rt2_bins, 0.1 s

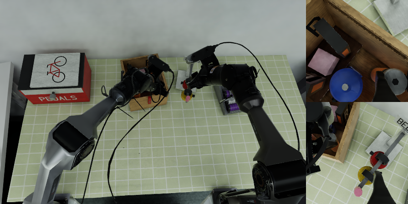R 405 -209 225, 49 20 -85, 45 -89 5, 36. L 435 -75 113, 38 -34 -86, -67 -75 0, 29. Camera -1 -7 909, 41 -6 -91, -5 -100 4

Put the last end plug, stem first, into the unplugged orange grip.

0 128 128 128 128 128 128 165 128 128 128 128 128 128 208
